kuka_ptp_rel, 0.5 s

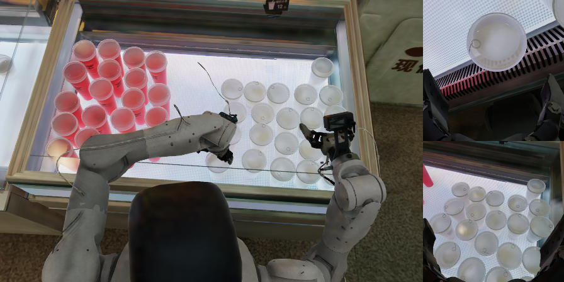R joints -78 -57 120 -130 -36 -8 78, 458 -348 450, 94 24 -25, 25 -97 2, 126. L joints 9 -86 -3 -75 4 44 -82, 417 -50 213, 6 -3 -100, -42 -91 0, 113. Camera -5 -48 1331, 39 1 -92, 6 -100 1

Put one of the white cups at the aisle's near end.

L: PTP_REL {A1 -2.11, A2 -1.46, A3 3.65, A4 2.12, A5 -5.82, A6 -0.75, A7 2.94}
L: GRIP(113.8)
